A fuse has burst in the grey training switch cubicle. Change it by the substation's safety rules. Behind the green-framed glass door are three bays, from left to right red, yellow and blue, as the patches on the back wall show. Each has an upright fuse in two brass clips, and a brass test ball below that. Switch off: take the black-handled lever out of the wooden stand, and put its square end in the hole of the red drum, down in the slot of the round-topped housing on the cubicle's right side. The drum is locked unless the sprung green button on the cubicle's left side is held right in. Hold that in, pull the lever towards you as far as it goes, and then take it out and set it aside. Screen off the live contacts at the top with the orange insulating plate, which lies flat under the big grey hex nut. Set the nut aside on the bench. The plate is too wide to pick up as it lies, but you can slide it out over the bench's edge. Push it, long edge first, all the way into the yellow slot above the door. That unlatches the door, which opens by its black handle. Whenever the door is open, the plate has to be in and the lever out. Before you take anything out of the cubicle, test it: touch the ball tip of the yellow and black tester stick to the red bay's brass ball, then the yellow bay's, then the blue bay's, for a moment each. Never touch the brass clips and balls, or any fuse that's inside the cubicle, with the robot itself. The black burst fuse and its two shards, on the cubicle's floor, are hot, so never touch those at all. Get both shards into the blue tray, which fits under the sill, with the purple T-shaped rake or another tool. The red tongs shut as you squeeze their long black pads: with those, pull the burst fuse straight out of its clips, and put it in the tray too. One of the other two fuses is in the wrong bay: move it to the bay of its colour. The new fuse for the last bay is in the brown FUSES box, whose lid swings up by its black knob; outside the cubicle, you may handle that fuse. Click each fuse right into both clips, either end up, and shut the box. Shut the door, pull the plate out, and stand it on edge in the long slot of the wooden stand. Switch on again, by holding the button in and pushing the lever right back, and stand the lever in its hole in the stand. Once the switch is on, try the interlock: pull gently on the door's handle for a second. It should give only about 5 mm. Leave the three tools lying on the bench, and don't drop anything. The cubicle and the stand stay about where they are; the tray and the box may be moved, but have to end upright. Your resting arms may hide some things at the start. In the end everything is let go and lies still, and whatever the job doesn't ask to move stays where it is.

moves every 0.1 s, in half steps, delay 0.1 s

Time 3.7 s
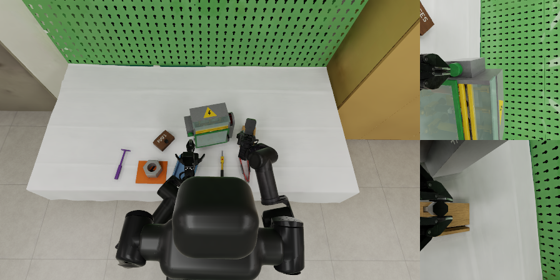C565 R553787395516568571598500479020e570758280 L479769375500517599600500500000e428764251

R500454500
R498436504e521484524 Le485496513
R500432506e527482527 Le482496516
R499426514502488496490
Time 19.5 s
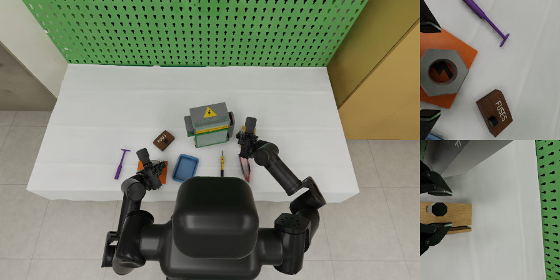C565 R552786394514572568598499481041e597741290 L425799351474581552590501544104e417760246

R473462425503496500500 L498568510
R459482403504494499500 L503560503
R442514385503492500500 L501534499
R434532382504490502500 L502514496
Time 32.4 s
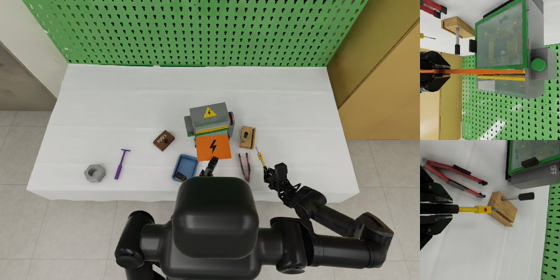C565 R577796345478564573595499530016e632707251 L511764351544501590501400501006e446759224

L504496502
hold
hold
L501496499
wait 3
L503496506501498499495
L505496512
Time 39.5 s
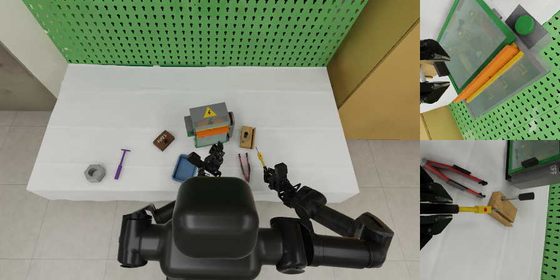C565 R577796345478564573595499530016e632707251 L514774373522525594567425504032e433763274

L551526518499500576500
L552522516500502575500
L545520514499502565500
L539514513501500555500
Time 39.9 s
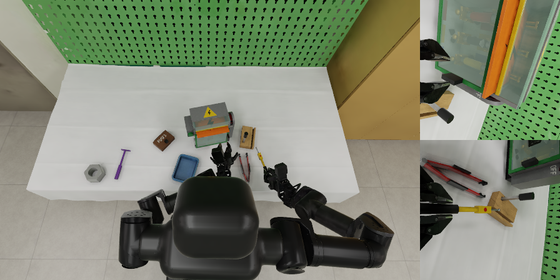C565 R577796345478564573595499530016e632707251 L523781376505535593596472505032e442760287

L529510511502500541500
L525508507500502530500e535480530
L512504505501500516500
L505498503
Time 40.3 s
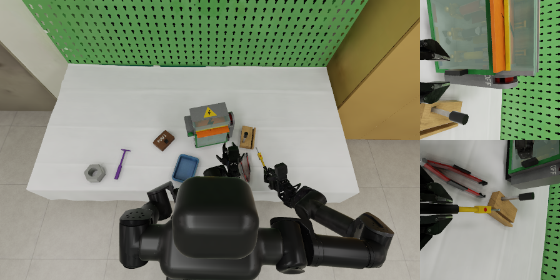C565 R577796345478564573595499530016e632707251 L528784377495536593600499505032e451756294

hold
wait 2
L499508520
L498516542
L496518555
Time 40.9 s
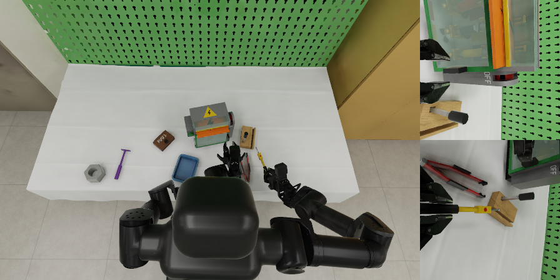C565 R577796345478564573595499530016e632707251 L529785380495535594600500505032e452755295

L496518555
L497510532
L497502511
L501498501499500499468
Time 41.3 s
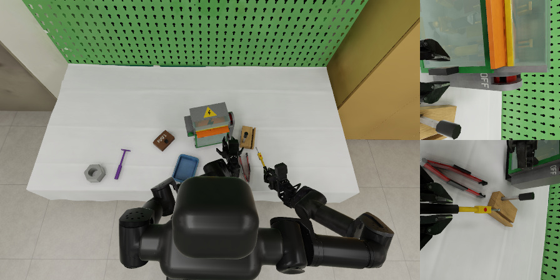C565 R577796345478564573595499530016e632707251 L528788388495535594600501505032e455753297

L501500501499500499468
L501498501500500500480
L501498501500502500488
L501498501500502500488
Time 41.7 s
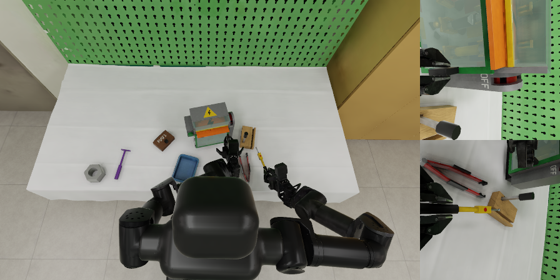C565 R577796345478564573595499530016e632707251 L528788388495535593600501506013e455753297

L503498500500500500488
L502498482500504500490
L503498465497506500490
L499498433497522500490
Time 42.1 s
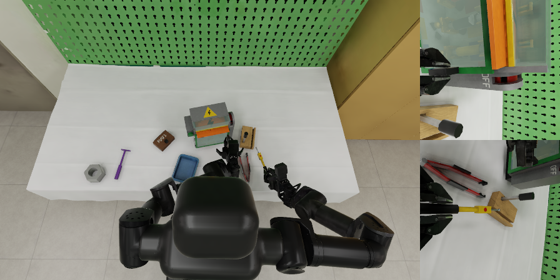C565 R577796345478564573595499530016e632707251 L528788386496536593600501504013e452754297

L493498415494538500490
L484500410494548500490e373496493
L476500414496550501490
L465500419497552503490
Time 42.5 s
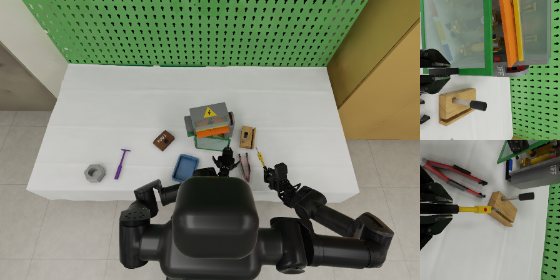C565 R577796345478564573595499530016e632707251 L527788370521539589597500477011e433754295

L458500420497552503490
L449500425497552503490
L442500429499552501490
L431500435500552503490
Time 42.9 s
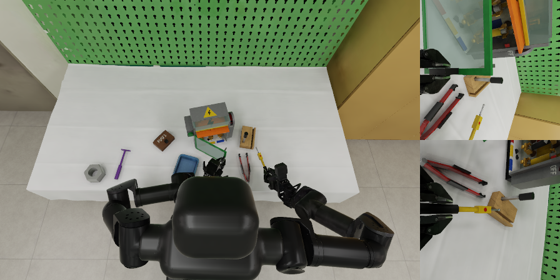C565 R577796345478564573595499530016e632707251 L519788354553541574581500441011e408745292

L425500441500550503490
L419500452501550501490
L416500457500550500490
L412500468500548500490
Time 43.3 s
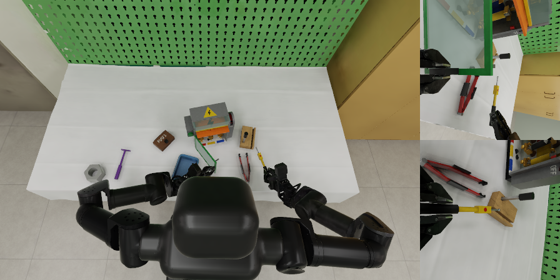C565 R577796345478564573595499530016e632707251 L505788342577542548552500415011e389730287

L409500477501548501490
L409500488501548501490
L411498497500548500490
L428498503500538500491
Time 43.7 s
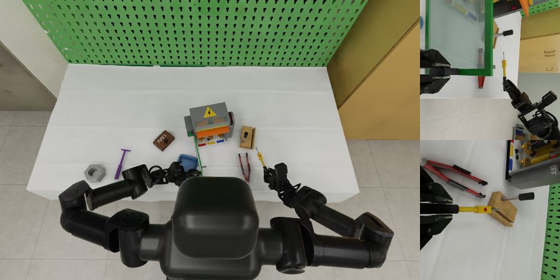C565 R577796345478564573595499530016e632707251 L487788337589542516517500401010e381720283

L443498508501528501490
L470498505500514500525
L491498505501504499525e500508494
L500500503501500499520e500508494
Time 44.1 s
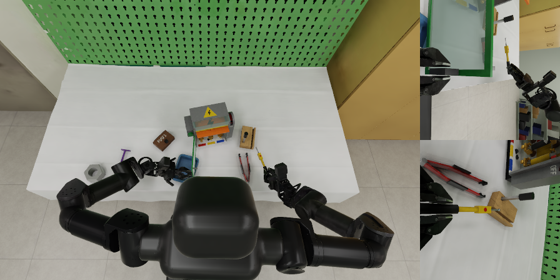C565 R577796345478564573595499530016e632707251 L478788338591542500499501400021e381718284

L500504500500498500506
L499504499
L497504497
hold
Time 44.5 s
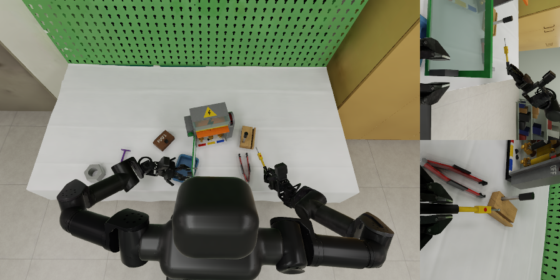C565 R577796345478564573595499530016e631708251 L478788338591542500500501400034e380718283

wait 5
R473500500 L476488500
R446500497 L452476500
R407496498 L426472513500494500500
R388496498 L415470522500490500500
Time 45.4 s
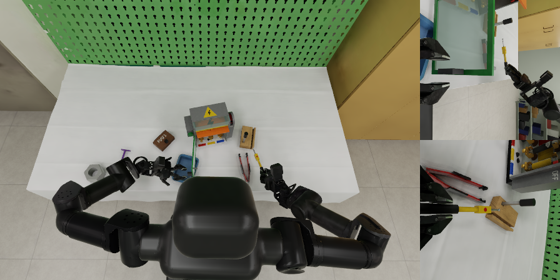C565 R569797344479565573596498529016e629715251 L470784338591541501501501400034e378715280

R374492500503502503490 L418494558500472503500
R372490502 L426514588500456503500
R368490500 L437530597499450501505
R371492500 L439536603499448501505
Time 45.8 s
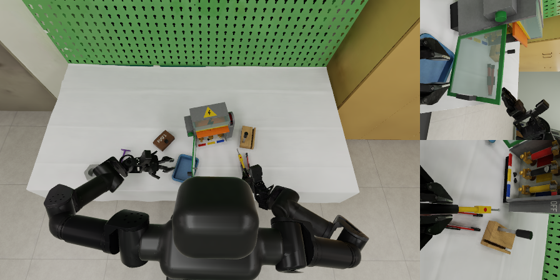C565 R548797343480565573596498528016e621731251 L456784351588541522523501403035e376712278

R371492506 L448538603497448500506
R372492510500496503490 L449536605500446500500
R377492519500494503490 L451534598500450500500
R381492526503492503490e406562536 L453532591499454499500
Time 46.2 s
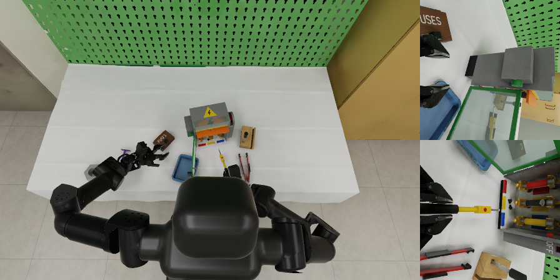C565 R523797343479565573596499529016e605748257 L444791373573541554559501419041e378716280

R405494523503492503490e422546530 L465526572499464499500
R427496517501494501490 L477520553499474501500
R464498511 L487512528499486501500
R486496505 L498502510e504512496
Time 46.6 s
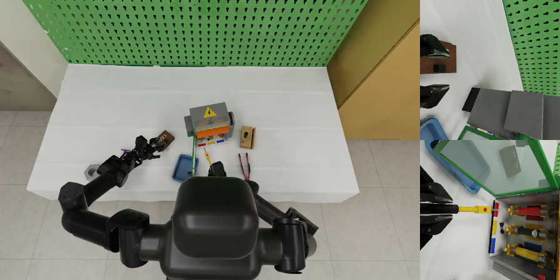C565 R506797347475565572594499534016e592756262 L438795386558542569576501435041e381721283

L498498504e502508493
hold
L503506497
hold
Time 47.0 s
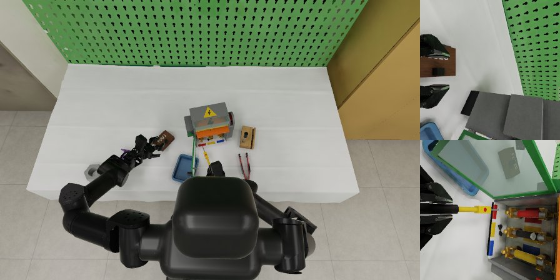C565 R505797347475564572594499534016e591756263 L437795387557542570577501436041e382722282

hold
hold
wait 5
R499500514499498501490
R500498527
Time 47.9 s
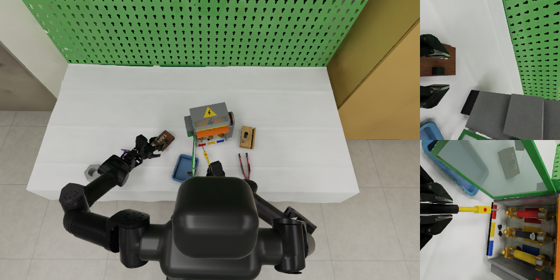C565 R505797348474565572594499534016e590756264 L437795387558542570577501436041e382722282

R502496533
R499496525500498500490
R498498518
R496496517
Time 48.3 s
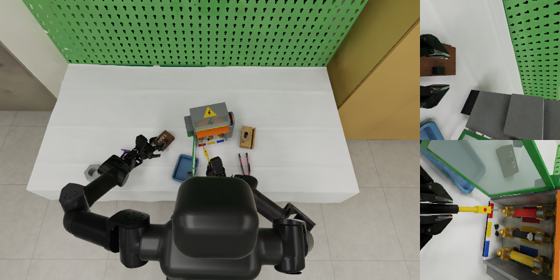C565 R505797353474565571593499536016e590756267 L437795387558542570577501436041e382722282

R498498510
R498498504
R500496503
R500496503
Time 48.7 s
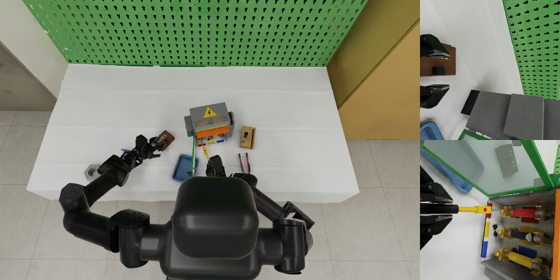C565 R504797354473565571593499536016e589756268 L437795387558542570577501436041e382722282

R500496503
R500496503
R500496503
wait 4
R514498485
R527500467501502501490
R554510476500506500490
R571518490497506497490
R553512511497504497490
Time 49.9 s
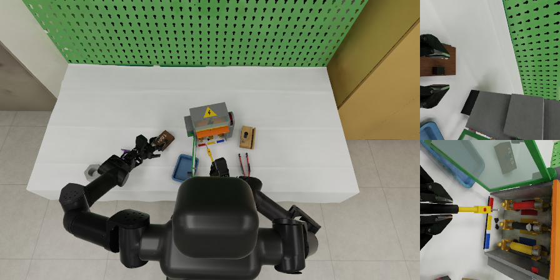C565 R511795352474563573594500533016e594754264 L437795387558542570577501436041e382722282

R527510518
R508508515
R502504511
R497504505
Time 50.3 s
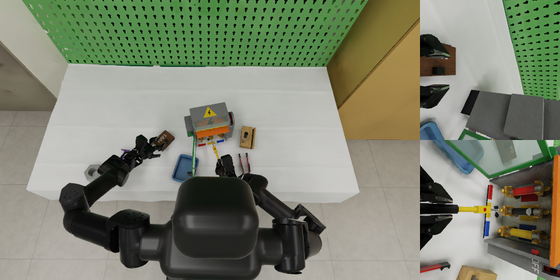C565 R517796356476564573595499532016e597752264 L437795387558542570577501436041e382722282

R498504504
R500504503
R503502503
R504502502
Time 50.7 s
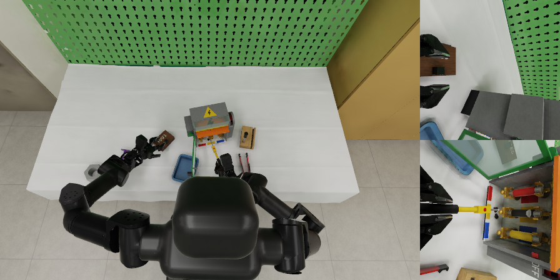C565 R516796356475565572594500533016e598752264 L437795387558542570577501436041e382722282

R504502502
R504502502
R504502502
R504502502
R504502502
R518504484500504500490
R533508468
R558514478499506499490
R571516493496506498490
R553510511
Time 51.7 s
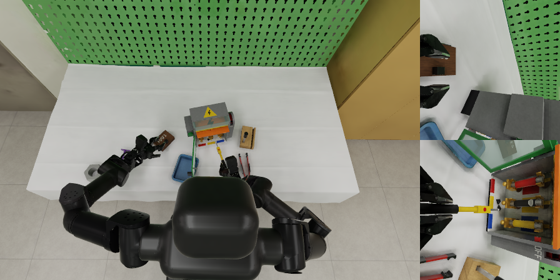C565 R524796354478564574596500529016e601750261 L437795387558542570577501436041e382722282

R525510518
R505508514
R501504510
R497502505
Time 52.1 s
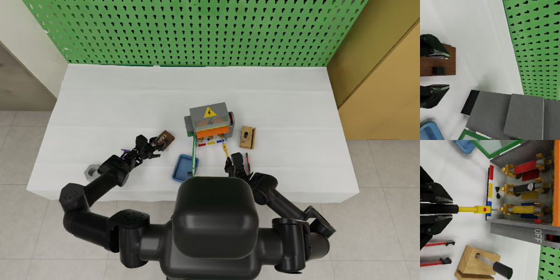C565 R529796358479564574596499528016e604748262 L437795387558542570577501436041e382722282

R498502504
R497502503
R497500500
R496500498
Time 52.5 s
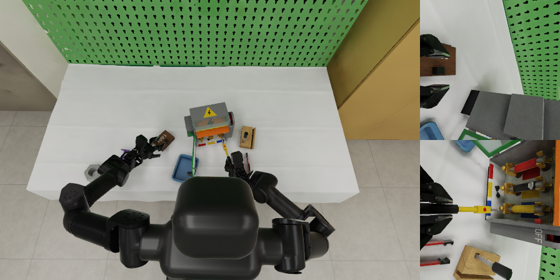C565 R530796359480565573596499528016e604748263 L437795387558542570577501436041e382723283

R495500497
R495500497
R496500498
R496500498
R496500498
R496500498
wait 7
R509502471 L507514507
R517502441500502500490 L513530518
R562516431499508499490 L520540522501500499493
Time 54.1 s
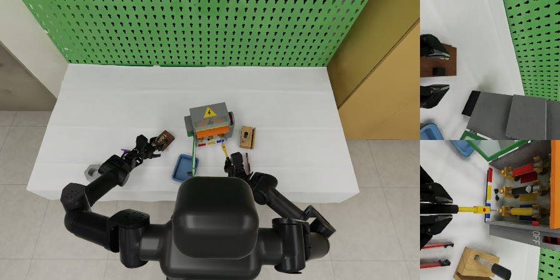C565 R529795356478564574596500528016e605747261 L438798388557542570577501436041e383724284

R598526436497510497490 L521540524501500499493
R627532450497512494490 L520542522500502500490
R634532461497514497490 L519540521500502500494
R639532464497516497490 L511520515
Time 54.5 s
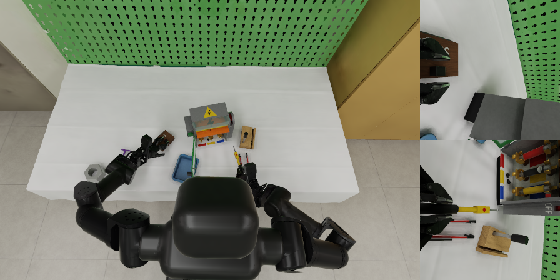C565 R547798346483563576598501521016e617737249 L441806393558542570577501436032e390731288

R641534462496516496490 L507504505
R634538463496514496490e534432466 L501498501500500500476
R628542466496512496490e524444473 L501498501500500500476
R582560472496508496490 L494494503493492493485
